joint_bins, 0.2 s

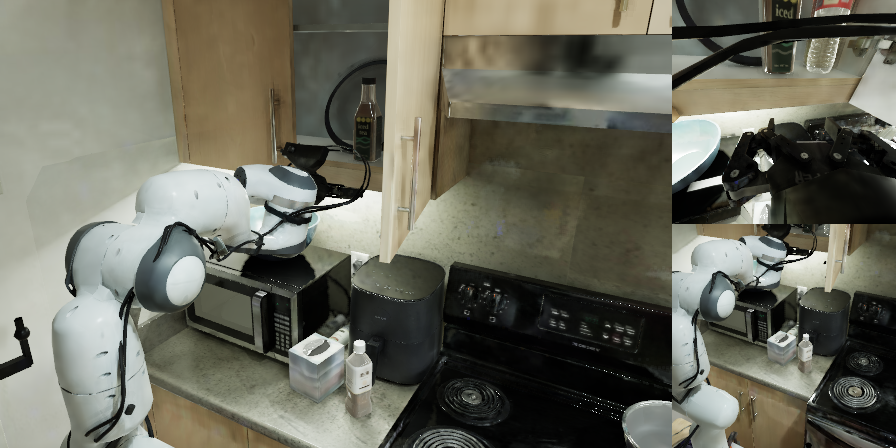R joints -2 -3 0 -106 -81 165 -98, 734 -11 598, 93 -29 -24, -28 -96 7, 89. Camera -381 -558 965, 83 44 -35, 46 -89 0

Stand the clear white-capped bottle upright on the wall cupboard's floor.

129 123 129 108 86 120 173 255
